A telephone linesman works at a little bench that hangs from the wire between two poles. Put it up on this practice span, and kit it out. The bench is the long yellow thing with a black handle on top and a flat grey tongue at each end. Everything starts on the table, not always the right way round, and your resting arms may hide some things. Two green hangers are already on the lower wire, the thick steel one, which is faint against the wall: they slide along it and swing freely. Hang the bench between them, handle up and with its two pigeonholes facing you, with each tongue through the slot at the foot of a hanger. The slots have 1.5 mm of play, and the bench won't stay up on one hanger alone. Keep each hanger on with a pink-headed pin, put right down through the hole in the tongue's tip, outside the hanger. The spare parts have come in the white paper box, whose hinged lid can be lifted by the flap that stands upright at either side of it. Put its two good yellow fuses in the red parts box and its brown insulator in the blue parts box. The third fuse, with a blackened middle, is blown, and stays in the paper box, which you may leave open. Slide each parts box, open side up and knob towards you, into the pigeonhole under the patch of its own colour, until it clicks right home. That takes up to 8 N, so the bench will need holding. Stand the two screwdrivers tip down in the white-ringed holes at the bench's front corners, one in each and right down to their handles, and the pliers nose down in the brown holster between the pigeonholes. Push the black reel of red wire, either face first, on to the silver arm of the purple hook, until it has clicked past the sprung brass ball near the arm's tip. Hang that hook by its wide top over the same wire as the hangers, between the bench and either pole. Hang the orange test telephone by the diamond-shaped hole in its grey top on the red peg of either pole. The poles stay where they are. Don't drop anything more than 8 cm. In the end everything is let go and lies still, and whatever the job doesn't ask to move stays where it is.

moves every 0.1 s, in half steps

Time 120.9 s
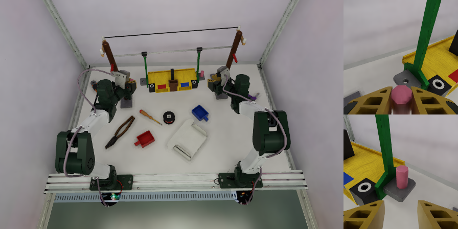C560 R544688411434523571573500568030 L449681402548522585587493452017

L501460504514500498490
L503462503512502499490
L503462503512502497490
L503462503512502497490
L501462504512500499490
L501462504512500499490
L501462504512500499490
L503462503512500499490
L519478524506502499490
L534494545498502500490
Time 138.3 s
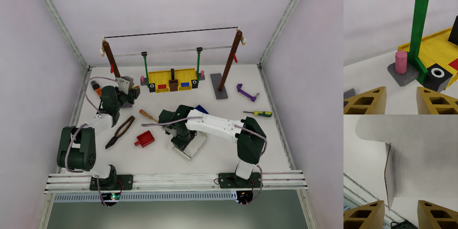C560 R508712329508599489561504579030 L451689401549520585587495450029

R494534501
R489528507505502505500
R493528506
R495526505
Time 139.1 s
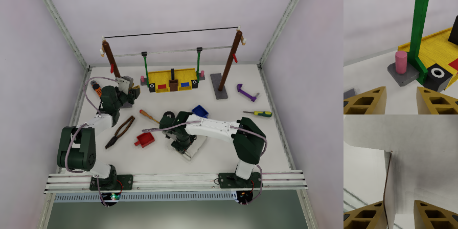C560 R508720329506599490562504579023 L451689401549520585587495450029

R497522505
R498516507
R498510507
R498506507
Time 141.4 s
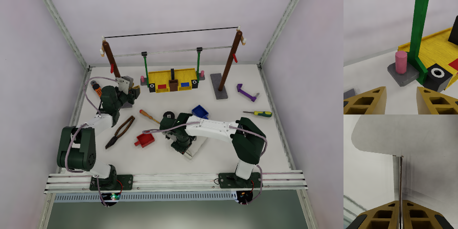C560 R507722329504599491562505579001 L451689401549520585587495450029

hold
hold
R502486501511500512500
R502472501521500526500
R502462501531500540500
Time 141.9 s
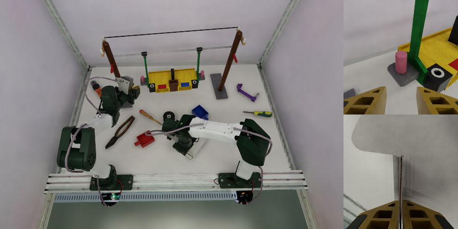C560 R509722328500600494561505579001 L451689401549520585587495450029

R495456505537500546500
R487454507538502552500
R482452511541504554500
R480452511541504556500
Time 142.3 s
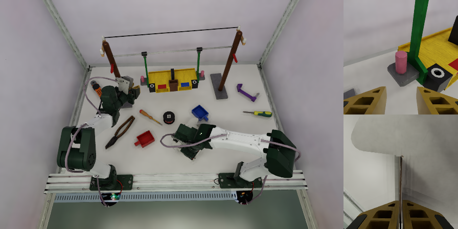C560 R513718325480598510559504581001 L451689401549520585587495450029

R480450511542504558500
R480448511542506558500
R482446511540506560500
R482444509541506562500
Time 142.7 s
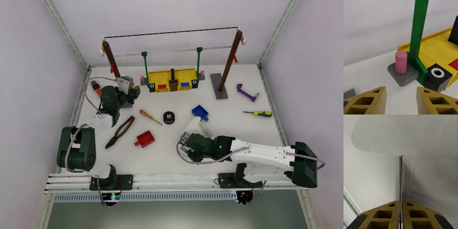C560 R515715323459588525558503582001 L451689401549520585587495450029

R484444508541506562500
R485454508534506553500
R485462508527506543500
R486470510521506534500
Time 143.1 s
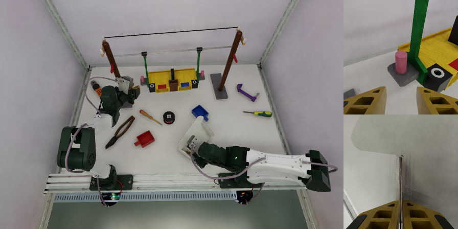C560 R517713321444574537557502582001 L451689401549520585587495450029

R489474507518506529500
R495480503515506525500
R499484502514504521500
R500488502513504519500
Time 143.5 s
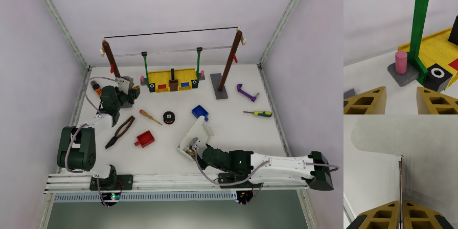C560 R518712321438566542557501582001 L451689401549520585587495450029

R499488502510504516500
R495488505507504513500
R493486506505504511500
R493486506504504509500
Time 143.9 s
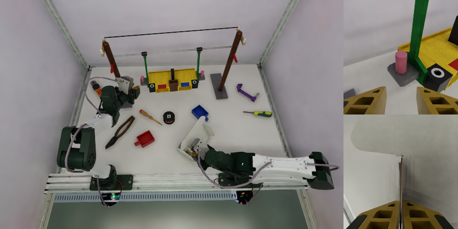C560 R518712320436563544557500582001 L451689401549520585587495450029

R493486506504504509500
R493486506502502510500
R493486506502502510500
R493486506502502510500
R493486504502502510500
R493486504502502510500
R493486504502502510500
R493486506502502510500
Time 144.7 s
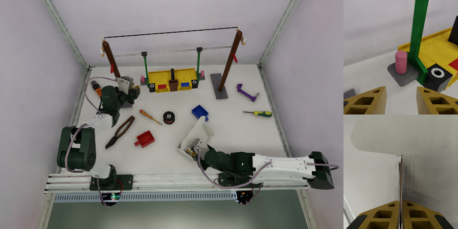C560 R518712320436563544558500582001 L451689401549520585587495450029

R493486506502502510500
R495486503502502508500
R494486501502502508500
R495486503502502508500
R495486505502502508500
R495486505502502508500
R495486503502502508500
R495488503502502508500
R495486503502502508500
R495486505502502508524 L521506478500510500500
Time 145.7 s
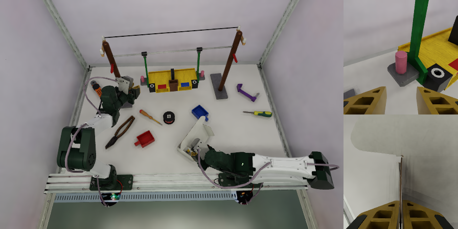C560 R518712320436563545558500582004 L451689401549520585587495450029

R495486505502502508524 L540510455499520502500
R495486503502502508517 L559516433499530502500
R493484504502502508500 L555526432497528503500
R496460501502502508500 L557542425493532506491
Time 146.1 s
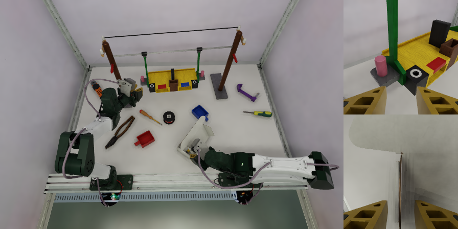C560 R518712320437563545558500582024 L456687395558517580581496442028

R501436498502502510500 L556550420491532506491
R505414495502502510500 L562550410491536506495
R503412497503502512500 L554544420491532506500
R509426502502506510500 L552546421491532506495
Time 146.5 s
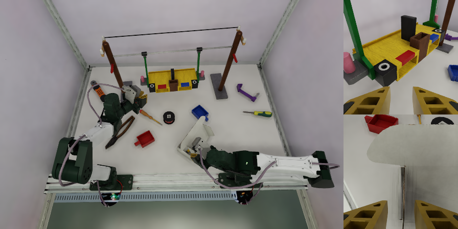C560 R519705319435562544557501582024 L464688385568517571572498431020

R517446504501508506500 L553554416490534509495
R519450503501508504500 L558562405486536510500
R516450504501508506500 L547558418486532510500
R529450515500516508500 L545556416486532510495
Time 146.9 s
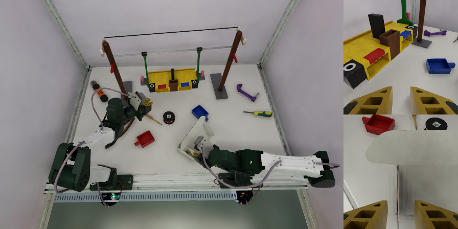C560 R521702319438564545559500581024 L471689375578518560561499421015

R541454525500524506500 L546560414486532510495
R555454531498530507500 L555566401484536510500
R545456530500526506500 L543562417486530510500
R551460528497528505500 L539560420486530510500
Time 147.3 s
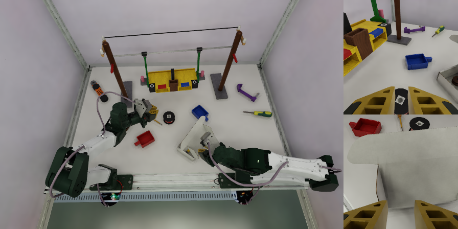C560 R528699322442564551567502574024 L479692365585519548549500413012

R554464525495528503500 L540560415486530510500
R562460525493530506500 L549562401486536510500
R549460521496524507500 L535556419486528510500
R550462518495522505500 L533556419486528512494
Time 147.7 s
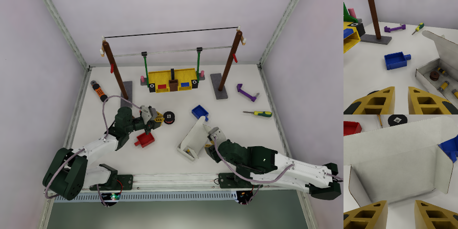C560 R536697326451566556577503564024 L486694355591520536536500407010

R554464519497522503500 L536556416488530511494
R561460522497524503500 L545560402486536512500
R544464511497514503500 L531558420486528512500
R544466511494514501500 L531564426487524514496
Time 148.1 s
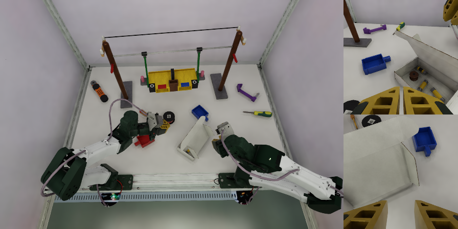C560 R545695331461568562586503550024 L493695345595521522522500403001

R547468513492516502500 L537572427487524516500
R552464518492520502500 L542578423488526518500
R551464520492518502500 L555568447489518513500
R550464524492516502500 L564550469494510508500
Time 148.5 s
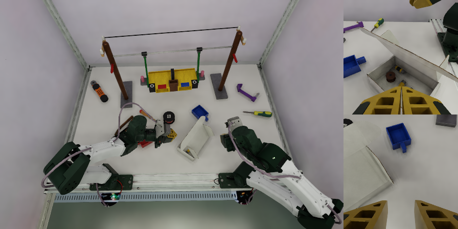C560 R556692336475572565595505531024 L501701335596525507508497400000

R539470523492512502500 L561534487497504505500
R537464524494510501500 L555526498
R538458527497508503500 L548528502500496502500
R536456526501508504500 L539536500499496504500
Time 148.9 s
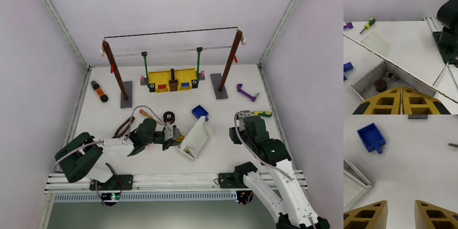C560 R568691341488576564599505513024 L510704332597526503504498400000

R542456528503512503500 L523534502497494505500
R536458528502510501500 L512522505497494505500
R538456529502512501500 L505516505497494503500
R522462521504506501500 L505518503495496505500
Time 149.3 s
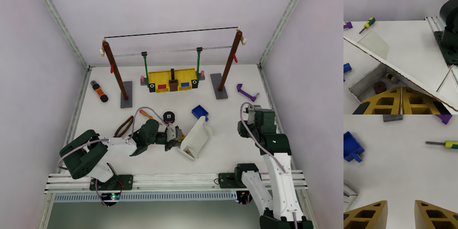C560 R577688345498579562600504498024 L512705332597525504504499400000

R517466516506504500500 L502522501495496505500
R516466514508504500500 L502524501496496507500
R520466515508506500500 L502524500496496507500
R521466517508506500500 L502526500496496507500
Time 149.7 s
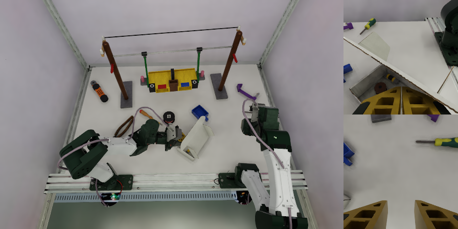C560 R581688346502580560600503492024 L512705333597525504505499400000

R515466517508504500500 L502526500494496508500
R511464518510502499500 L502524500494496508500
R511462518510502499500 L502524500494498508500
R513464517512502499500 L502524500494498508500
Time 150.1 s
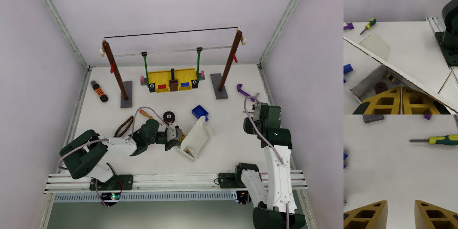C560 R584688347505581558599503487024 L512704333597525505505499400000

R510462516512502499500 L501526498494498508500
R508464515512500499500 L501528498494498508500
R504462517512498499500 L501528498494498508500
R502464516512498499500 L501528498494498508500
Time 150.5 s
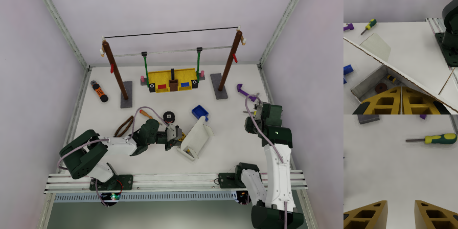C560 R585688347507581558599503485024 L512704333597525505505499400000

R500464515514496498500 L501528498494498508500
R500464515514496498500 L501528498494498508500
R498464515514496498500 L500524498496496507500
R498464515514496498500 L500518498495496505500
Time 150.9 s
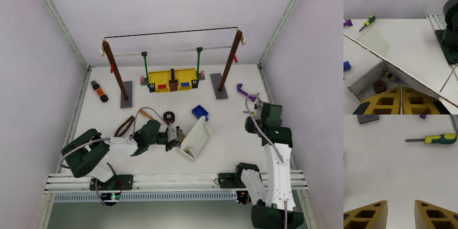C560 R585688348507582557599503484024 L513706333596527505505498400000

R498464515514496498500 L498512499
R498464515514496498500 L496510499
R498464515514496498500 L496510499
R498464515514496498500 L496510499
R500464515514496498500 L496510499
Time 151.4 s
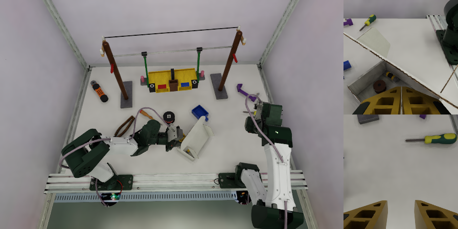C560 R585688348507581558599503484024 L513706333596527505506498400000

R500464515514496498500 L496510499
R497468513512496499500 L498510499
R499472511512496499500 L498510499
R499472511512496499500 L497510497
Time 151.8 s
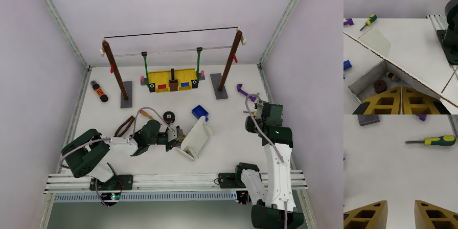C560 R585687348507581558599503485024 L513706333596527506507497400000

R499472511512496499500 L497510497
R499472513512496499500 L497510497
R499472513510496499500 L497510497
R497474511510496499500 L497510497
R497478511510496499500 L497510497
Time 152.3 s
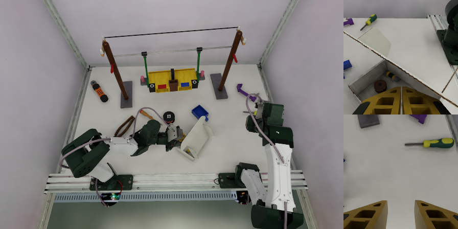C560 R586686348507580559599502485024 L513706333596527506507497400000

R496482509508496500500 L497508497
R496482509508496500500 L497508497
R496482509508498500500 L497508497
R496482509508498500500 L497508497
R496482509508498500500 L497508497
R498482509508498500500 L497508497
R498482509509498502500 L515512492496498507500
R498484509508498500500 L531516490493496514500
R496484509508498500500 L547512490494492518500
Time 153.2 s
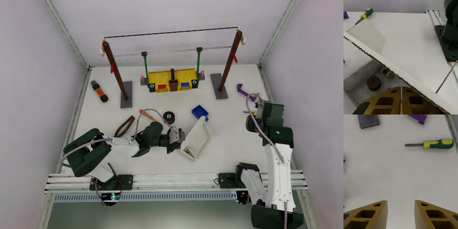C560 R586686348507580560599502485024 L515710330595532504506495400000

R496484509506498500500 L556498500498488517500
R498486507506498500500 L554472501501482520500
R498486507506498500500 L547458496500476525500
R498486507506498500500 L539478492496472534500
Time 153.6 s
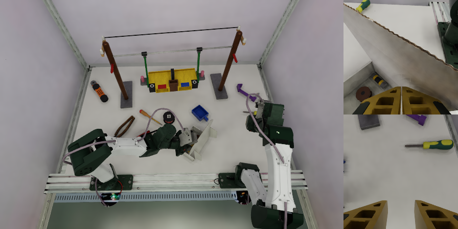C560 R586685348507580560599502485024 L525708327590543508512495401000

R498488507506498500500 L529498491494470541500
R498488507506498500500 L523512492492468548500
R498488507506498500500 L523522492491466552500
R496488507506498500500 L520534489490466556500
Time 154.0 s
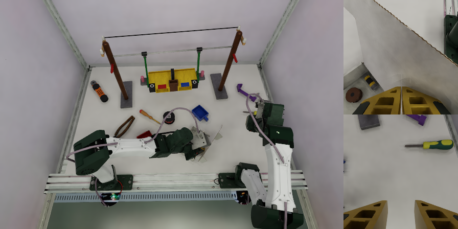C560 R586685348507580560599502485024 L533707323578560516523495403000

R496488507506498500500 L513538486488466557500
R498488507504498501500 L507542488488466557500
R499490504 L503542489485466555500
R497490505 L458496488491476539500
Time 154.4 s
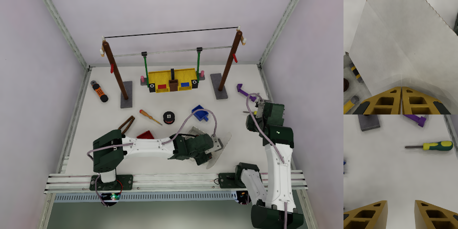C560 R586685349508579561599502485024 L540712319559578520536496407000

R495490505 L414450485498486523500
R497492505 L375418497503484512500
R497492505 L365392506504478499500
R497492503 L373418518505470497514
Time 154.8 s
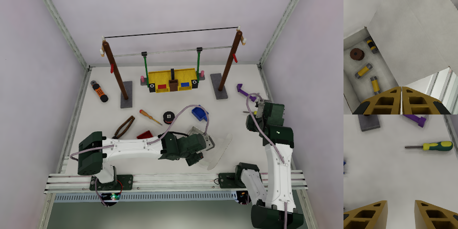C560 R586685349508579561599502485024 L525701317554581524543498410001

R495492503 L381458526504466501507
R497492505 L387490533504464507500
R497492505 L415502532502470508500
R497492503 L415492532503470503505
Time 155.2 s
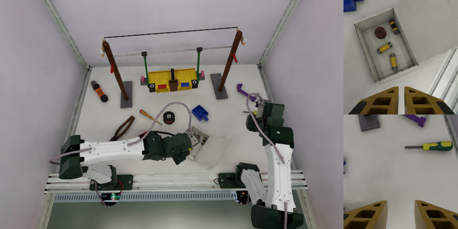C560 R586685349508579561599502485024 L512699320549581531555499416005

R497492503 L411484531504468501505
R497492503 L397482533504464501500
R497492503 L391480534506462500507
R497492503 L389484535506460500507
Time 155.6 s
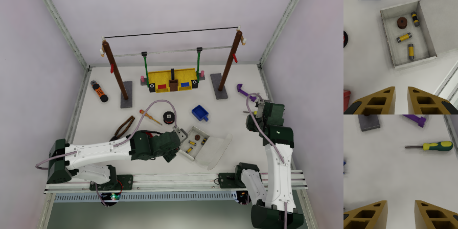C560 R586685349508579561599502485024 L499697323545580539567499425013

R497492505 L389488533505460503500
R497492505 L389490533505460503507
R497492503 L386490531505460503507
R497492503 L386492529505462505500
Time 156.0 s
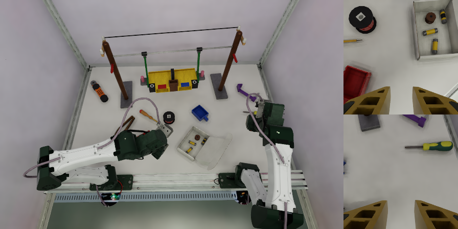C560 R586685349508579561599502485024 L485695328538579548579499439021

R497492505 L387486527505462503506
R495492505 L387484527505462503506
R497492503 L391484526505462503500
R497492503 L389486524505464503507
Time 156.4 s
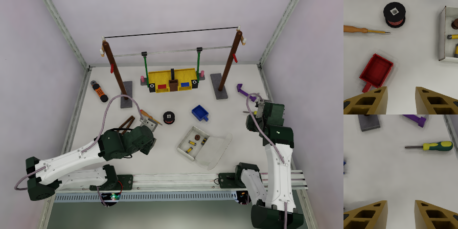C560 R586685349508579561599502485024 L471691332531577555589497454028

R497492505 L393488519503468505507
R495492503 L403492515501472506500
R497492503 L425494507502482508500
R497492505 L438498508500484506506
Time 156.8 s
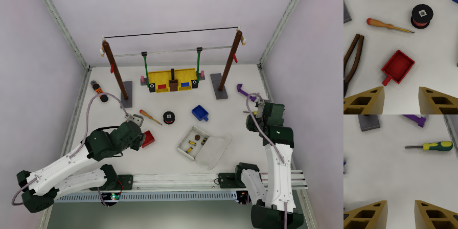C560 R586685349508579561599502485024 L459689335523577560595497468035

R497492505 L446498508501488506506
R495492503 L451498509501488506500
R497492503 L460498504501494504500
R497492503 L465500501499496504500
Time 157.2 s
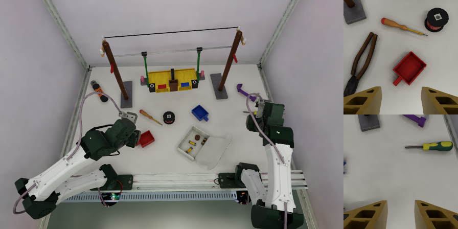C560 R586685349508579561599502485024 L453688338517576563597498476039

R499492504 L469500500499496502500
R497492505 L474502496
R497492505 L476500496499498502500
R497492503 L476500496
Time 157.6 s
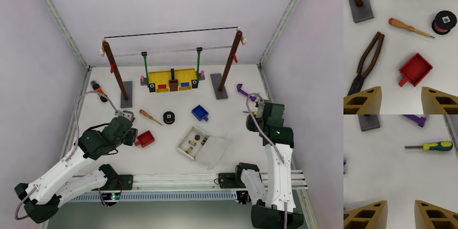C560 R586685349508579561599502485024 L450688340514576563598498480039

R497492503 L482502494
R497492503 L486500493
R495492503 L491502490
R497492503 L491502490
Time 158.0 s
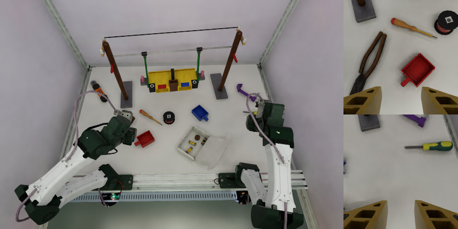C560 R586685349508579561599502485024 L449688340514576563598498481039

R497492505 L491502490
R497492503 L492502492
R495492503 L492502492
R495492503 L492502492
R497492505 L492502492
R499492504 L492502492
R499492504 L492502492
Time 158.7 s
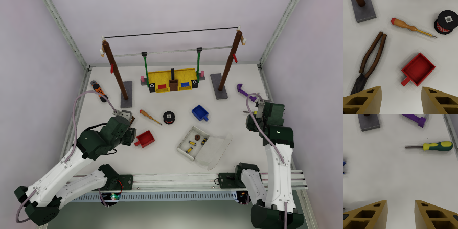C560 R586685349508579561599502485024 L448688339514576563598498480039

R497492503 L494502493
R495492503 L497504495
R495492503 L500504498
R497492503
